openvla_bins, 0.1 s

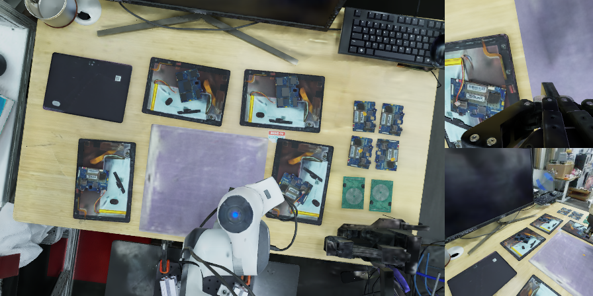R 87 138 1032, 18 4 98, -93 -32 18, 0. Camera 1103, 0 1 -100

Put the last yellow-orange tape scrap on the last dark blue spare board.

111 130 130 130 118 124 81
